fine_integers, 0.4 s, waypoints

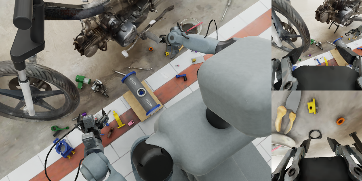R 543 -313 23, 43 -12 -90, 40 92 6, 60. L 293 319 386, 77 -24 -59, -29 -96 0, 101. Camera 48 229 1376, 21 -13 -97, -53 -84 0
54322,-31272,2290,5632,26205,-443,6009,29335,31903,38627,26593,-4000,13436,10140

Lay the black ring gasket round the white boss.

56857,-31109,635,6374,25765,-418,5978,29335,31903,38627,26593,-4000,13436,10140
